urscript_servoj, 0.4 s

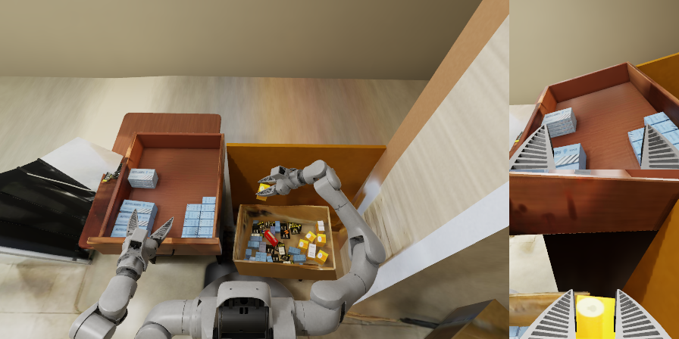R joints -1 -52 -37 -105 21 -46 69, 565 -59 36, 19 68 -71, 98 -16 10, 51. L joints 101 33 -121 -168 -129 68 19, 328 333 226, 93 0 -38, -11 -96 -26, 119. Camera -89 -10 1136, 57 -2 -82, 0 -100 2
servoj([-0.0088, -0.9031, -0.6529, -1.8408, 0.3660, -0.7971, 1.2067]) # right
rq_move(146) # right
servoj([1.7563, 0.5778, -2.1038, -2.9260, -2.2547, 1.1939, 0.3317]) # left
rq_move(2) # left

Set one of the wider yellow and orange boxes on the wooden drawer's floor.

servoj([0.3314, -0.6908, -0.8007, -1.7260, 0.4268, -1.0534, 1.1164]) # right
rq_move(152) # right
